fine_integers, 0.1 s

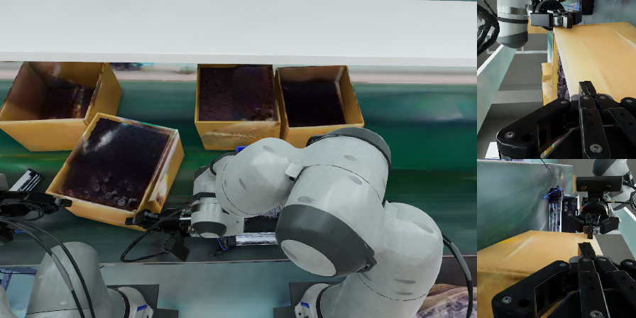R 236 282 139, 5 98 -17, 6 17 98, 0. L 290 474 152, 6 -99 -11, -1 11 -99, 0. Camera -8 -11 942, 50 -4 -87, -2 -100 3
23617,28196,13863,-1235,-23973,-20201,0,28979,47400,15206,-738,23143,-20763,23

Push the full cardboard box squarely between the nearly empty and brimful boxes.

23380,28180,14032,-1187,-23923,-20188,32,29019,47418,15188,-750,23163,-20752,1
